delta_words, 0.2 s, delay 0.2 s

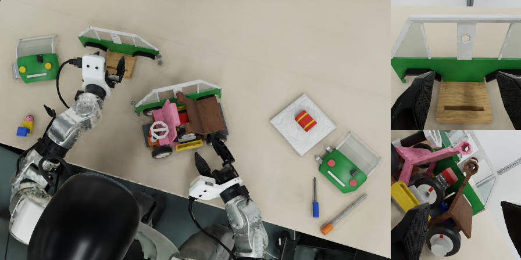R 23 830 219, -47 9 88, 48 -81 34, 69. L -209 831 450, 18 24 95, 98 1 -19, 60. Camera 928, 0 95 30, 100 0 0

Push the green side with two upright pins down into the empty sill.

R right 0 open 1 L right 2 up 7 away 21 tipaway 12 tipright 2 close 16
